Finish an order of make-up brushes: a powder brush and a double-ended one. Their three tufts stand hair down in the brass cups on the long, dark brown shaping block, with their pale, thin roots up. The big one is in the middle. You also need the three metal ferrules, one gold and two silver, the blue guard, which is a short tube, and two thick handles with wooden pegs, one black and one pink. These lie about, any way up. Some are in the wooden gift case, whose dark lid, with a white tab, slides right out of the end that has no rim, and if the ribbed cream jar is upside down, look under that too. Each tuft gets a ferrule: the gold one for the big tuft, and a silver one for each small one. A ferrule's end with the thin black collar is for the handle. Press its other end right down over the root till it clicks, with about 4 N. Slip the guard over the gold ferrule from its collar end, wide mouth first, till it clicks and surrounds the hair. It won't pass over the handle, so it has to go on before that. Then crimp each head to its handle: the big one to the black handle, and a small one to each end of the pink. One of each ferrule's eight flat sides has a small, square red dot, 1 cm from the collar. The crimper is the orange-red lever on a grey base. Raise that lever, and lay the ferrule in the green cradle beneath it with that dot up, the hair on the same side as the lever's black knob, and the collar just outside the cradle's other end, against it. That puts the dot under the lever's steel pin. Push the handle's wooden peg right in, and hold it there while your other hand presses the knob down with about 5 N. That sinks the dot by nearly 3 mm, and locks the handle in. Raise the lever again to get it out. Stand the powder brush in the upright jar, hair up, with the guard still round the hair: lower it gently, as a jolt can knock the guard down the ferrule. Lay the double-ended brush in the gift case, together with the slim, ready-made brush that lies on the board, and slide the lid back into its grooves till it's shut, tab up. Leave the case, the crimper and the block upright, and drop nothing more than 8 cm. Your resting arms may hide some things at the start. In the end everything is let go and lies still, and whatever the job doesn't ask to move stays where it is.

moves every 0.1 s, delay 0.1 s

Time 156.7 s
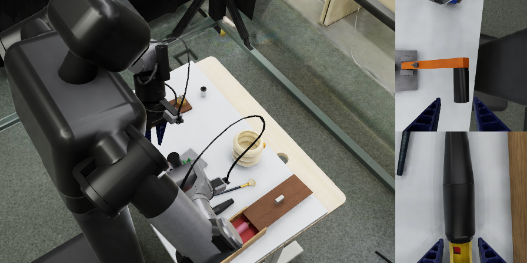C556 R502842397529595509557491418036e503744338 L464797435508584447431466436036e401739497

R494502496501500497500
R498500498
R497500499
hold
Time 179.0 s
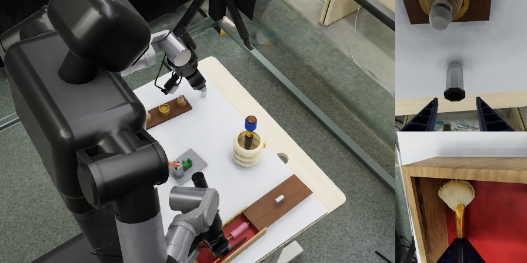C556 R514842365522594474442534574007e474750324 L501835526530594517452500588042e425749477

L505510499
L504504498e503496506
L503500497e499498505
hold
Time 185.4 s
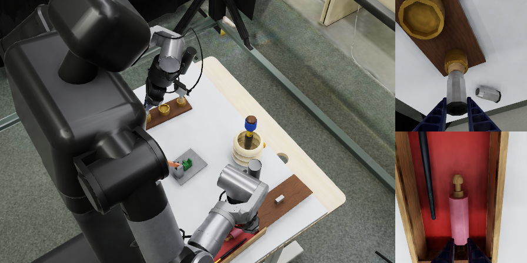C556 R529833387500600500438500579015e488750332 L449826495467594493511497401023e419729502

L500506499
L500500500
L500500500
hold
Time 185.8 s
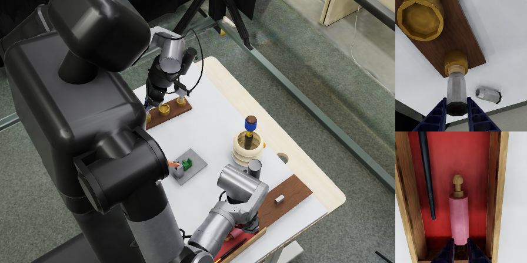C556 R529833387500600500438500579015e488750332 L449827495467594493511496401023e419730502

hold
hold
L500500500500500500521
L500500500500500500521
L500500500500500501517
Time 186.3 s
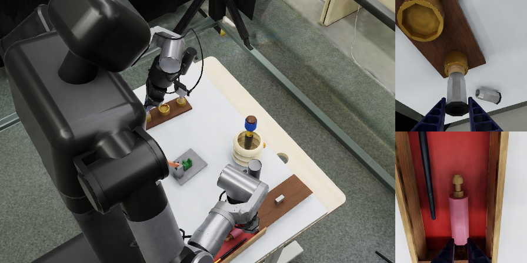C556 R529833387500600500438500579015e488750332 L449827495467594493511496401040e419730502

hold
hold
hold
hold
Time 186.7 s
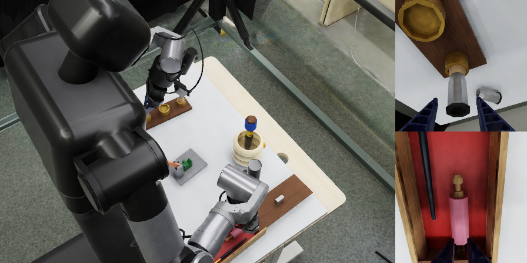C556 R529833387500600500438500579015e488750332 L449827495466594493511497401042e417729502

L500499499501500495500
L500499500501500490500
L499499500502500484500
L500498499502499480500
L498498497502500481500
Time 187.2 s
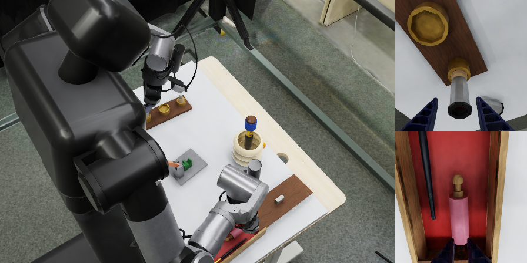C556 R529833387500600500438500579015e488750332 L450826496488599496511497401042e406726506

L498498498502500482500
L497499497501500482500
L496499498502499483500
L495500497502499483500
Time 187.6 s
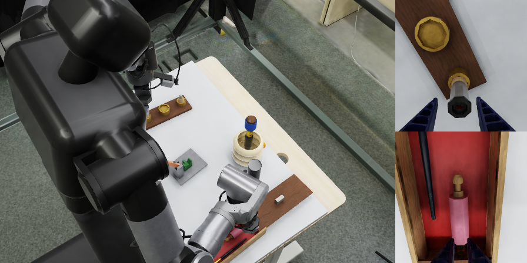C556 R529833387500600500438500579015e488750332 L450826496515599499511497401042e388721507

L496500497502500482500
L495501498502500483500
L495501498502499483500
L495502499502499483500
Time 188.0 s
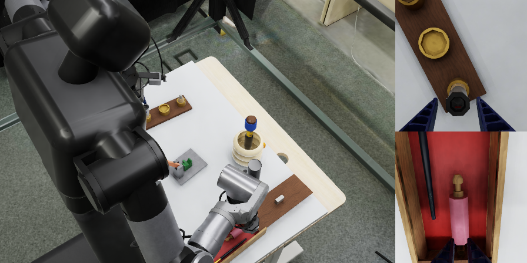C556 R529833387500600500438500579015e488750332 L451826496542591502510498400042e374719503

L493504498501499483500
L495505499501499483500
L494505500502498483500
L496505501502498483500e474522458
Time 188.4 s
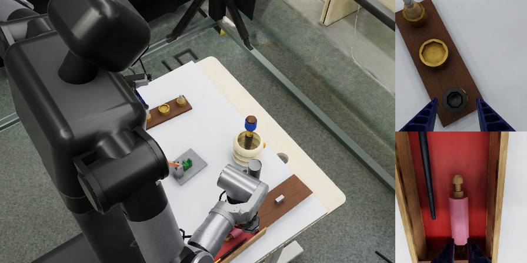C556 R529833387500600500438500579015e488750332 L450827495565576504509498400042e362723492

L495506502502498483500
L496505504502498483500
L496507503502498483500
L498506504503498483500
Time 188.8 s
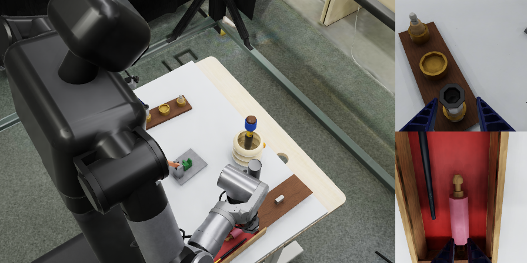C556 R529833387500600500438500579015e488750332 L451828494583556506509498400042e357733477

L498506504503498484500
L498505504502499486500
L499505504502499488500
L500504503502499491500
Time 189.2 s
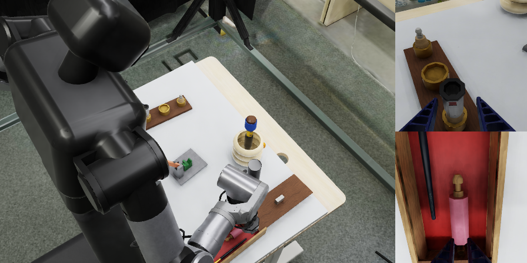C556 R529833387500600500438500579015e488750332 L451829495593536509510498400042e362742469

L500503502501499494500
L499502503501500497500
L499501502
hold
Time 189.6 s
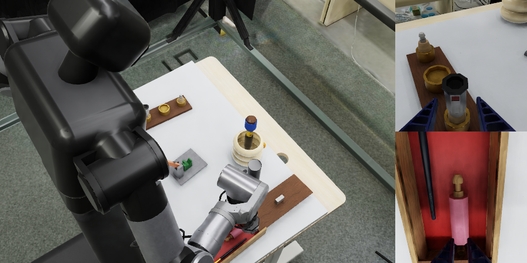C556 R529833387500600500438500579015e488750332 L451830495595530509510499401042e367746468

hold
hold
L501499500500500500460
L501499500500500500460
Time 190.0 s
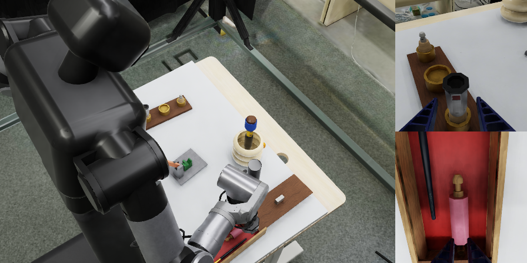C556 R529833387500600500438500579015e488750332 L451830495595530509510499401028e367746468

L499500500500500500472
L498501501500500500481
L499501501500500500481
L500501500500500500481
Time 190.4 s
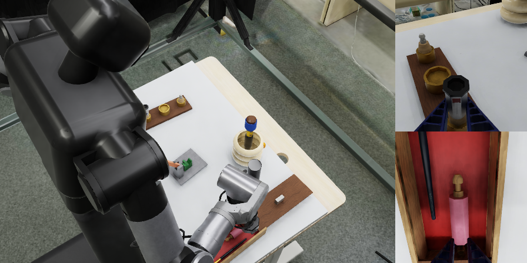C556 R529833387500600500438500579015e488750332 L451830495595530509510499400020e366746468

L499493500
L499485500
L503477495501502504490
L508475489502504508490
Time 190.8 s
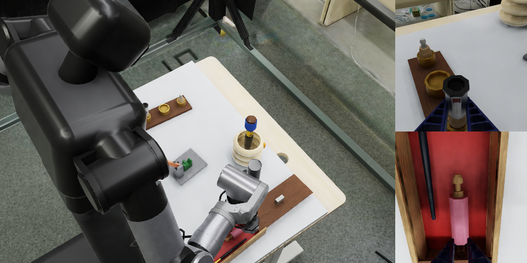C556 R529833387500600500438500579015e488750332 L451826495594533509509500400020e362741469

L517480479505508513490
L522490471507511518490
L526493465507514519490
L528496463506516520490
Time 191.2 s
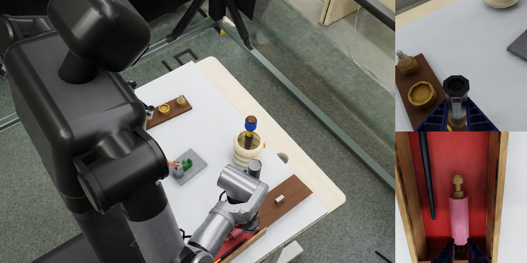C556 R529833387500600500438500579015e488750332 L458822485583556500494510401020e360733479

L534499456506522525490
L538501451506524526490
L525498467505518517490
L526501466503521517490
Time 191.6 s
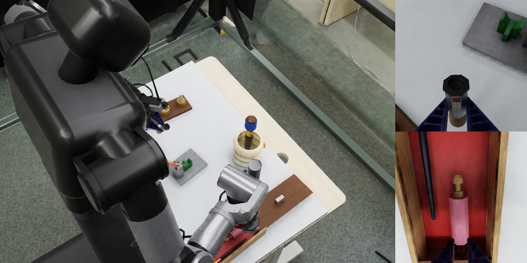C556 R529833387500600500438500579015e488750332 L470823468559580486463511408020e384729499

L529511458503527526490
L539507459502527522490
L531509470502522518490
L519510484501514513490
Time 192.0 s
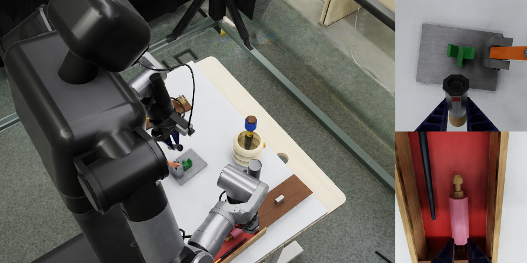C556 R529833387500600500438500579015e488750332 L480828450521594473432494427020e415730502

L515507491500509507490
L505505499501504504490e512504491
L502501501
hold
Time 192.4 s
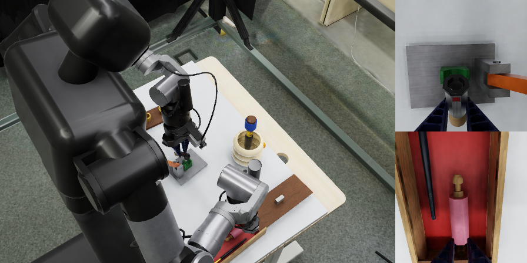C556 R529833387500600500438500579015e488750332 L484829448513595472426490433020e428731497

hold
hold
L500504499500500500509
L500507499
L500508499
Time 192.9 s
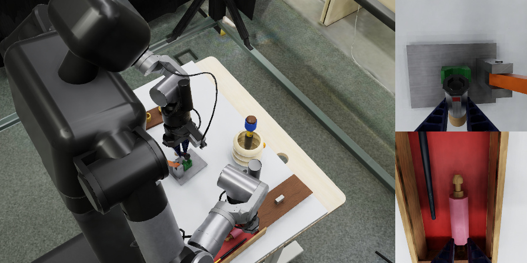C556 R529833387500600500438500579015e488750332 L484831448513595472426490433020e428732497

L500508499
L500505499
L500504499
L500505498
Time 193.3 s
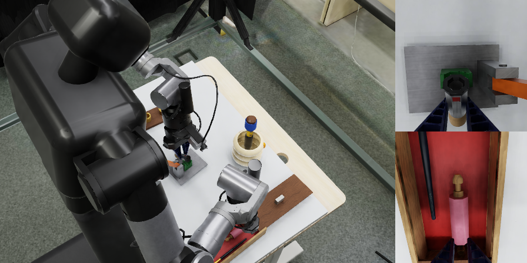C556 R529833387500600500438500579015e488750332 L484833448513595472427490433020e428733495

L500505498
L501505498
L501505499
L500505499
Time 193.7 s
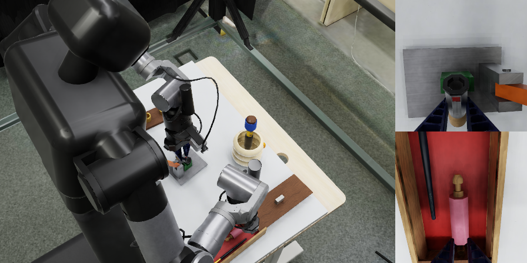C556 R529833387500600500438500579015e488750332 L485835447513595472426490433020e429734494

L499503499
L499502500
L499502500
L499501500
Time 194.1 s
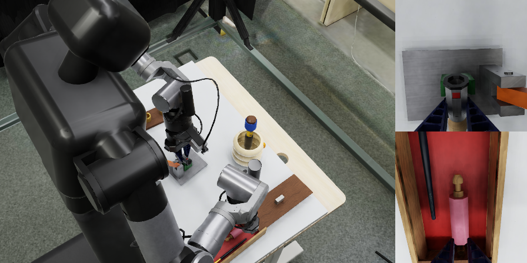C556 R529833387500600500438500579015e488750332 L485835447513595472426490433020e429734494

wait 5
L499501500499499500514
L499500500499499500508
hold
hold
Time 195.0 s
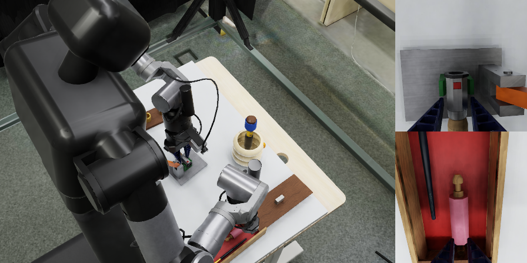C556 R529833387500600500438500579015e488750332 L484835447513595471427490433029e429734494

hold
hold
R501505499504500504517 L498488504500500500504
R501510498508500507517 L495476508
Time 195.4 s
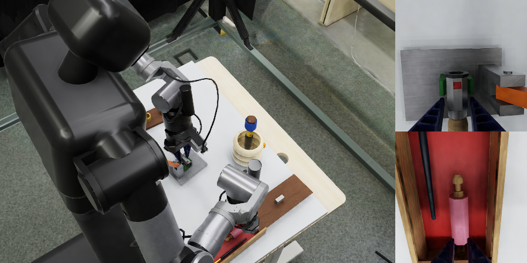C556 R528833389497600503437496578022e488750332 L483834447512595471427489433029e428732496

R503516494507501507509 L495458504499500500500
R501519496506501506500 L495446498498500500500
R501516498503501503500 L489443489495500500500
R501512500 L482444484492500501500
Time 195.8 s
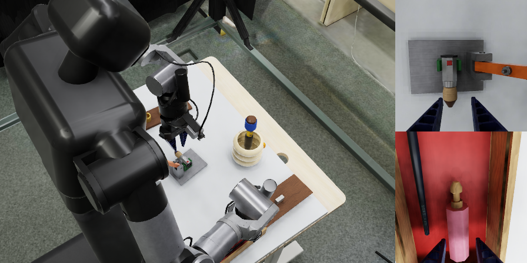C556 R529840387490599512439484578031e488749331 L480814447512594468428486432031e423725503

R500508502 L476447480489500502500e477485515
R499505501 L474449479488499502500e474487512
R500502501 L469468476488499503500
L468485476487499503500
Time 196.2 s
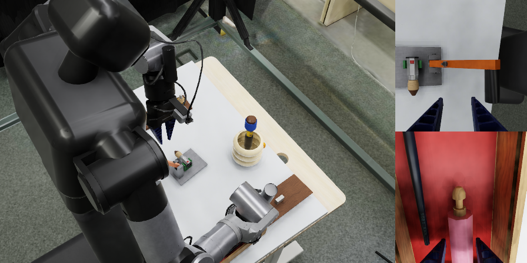C556 R529842387490599512439484578031e488750332 L468795438508588453430471435031e415720508

L480508480492499502500
L495524487
L500522488
L500515492
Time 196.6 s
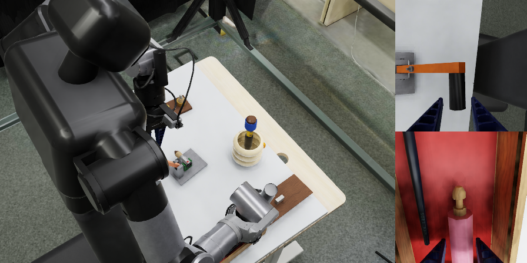C556 R529842387490599512439484578031e489750332 L463801432507584447431466436031e411722508

L501509494
L500507495
L500504498
L500501499
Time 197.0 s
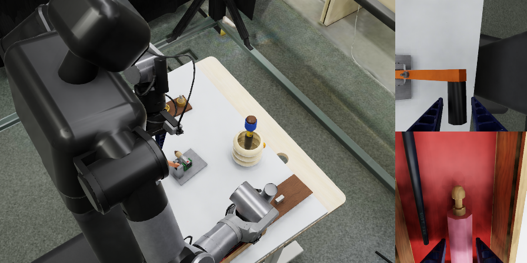C556 R529842387490599512439484578031e489750332 L463804430507584447431466436031e412725506

hold
hold
R500500500500500500469 L500500499500500500468
R500500500500500500469 L500500499500500500468
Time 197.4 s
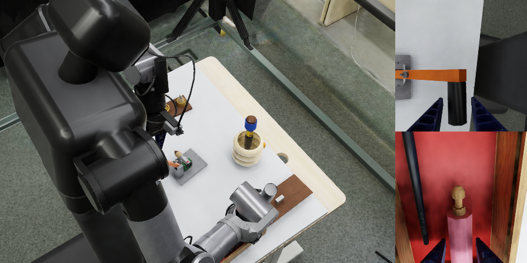C556 R529842387490599512439484578021e489750332 L464804430507584447431466436018e412725506

R500500500500500500480 L500500499500501500482
R500500500500500500480 L500500500500501500483
R500500500500500500480 L500500500500500500483
R500498500497500504490
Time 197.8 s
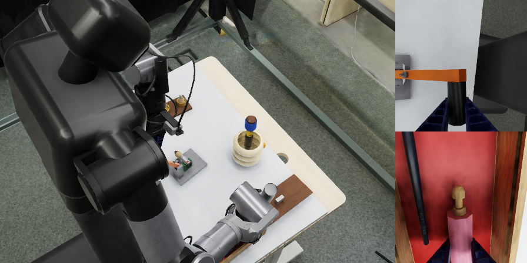C556 R529842387490599512439484578021e490750334 L463804430507584447431466436018e412725506

R500495500493500508490 L500500499
R500493500491500510490 L506496504
R499492500491500511490 L511492509
R497494498494500507490 L519489518
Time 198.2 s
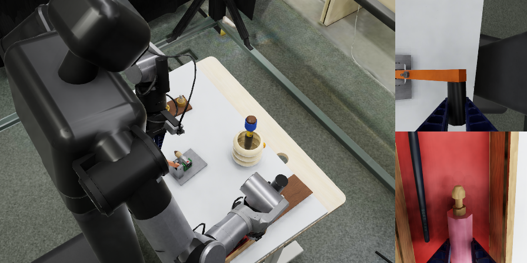C556 R528840387476597501441485579021e496749339 L465802432507584447431465436018e413724507

R496496497497500504490 L525488523
R494498495 L530492527
R496499495 L531496529
R494499494 L531503528
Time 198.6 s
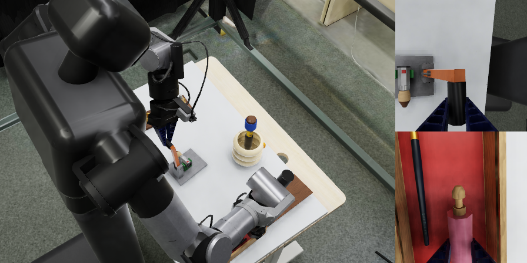C556 R526839386472596498441484579021e498748341 L476799442506584446431465437018e418721507

R493498493 L531507528
R492491492 L529513527
R490485490 L527518526e517512488
R490475494501497499490 L524523523503499497490e512514488
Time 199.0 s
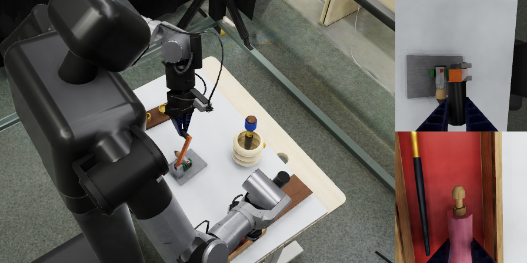C556 R523835383472596498441485579021e496748337 L487804452506584447430466437018e424723504

R491467499502494498490 L522526522506499494490
R489476519509479493490 L519530518507500492490
R484489535514464489490 L517534516508500492490
R479498541513458487490 L511531509507499493490
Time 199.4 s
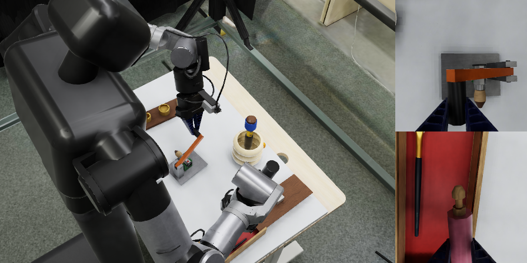C556 R518826390482598502419483556021e494747332 L496817460516588455427480434018e426728500

R481501540511458486490 L506526505506499494490
R480504540509458486490 L503518502504500496490
R481505541507458485490 L501513500502500497490
R480507542505458484490 L500507500
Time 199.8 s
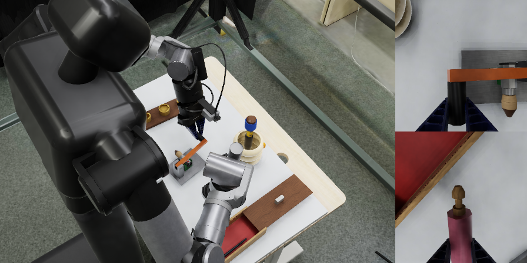C556 R511828407501600510400501495021e494748335 L498825462523589461427489433018e426731498

R479509543504458483490 L500502499
R479513542501459482490
R479517540499461482490
R481511529499477490490e491508525
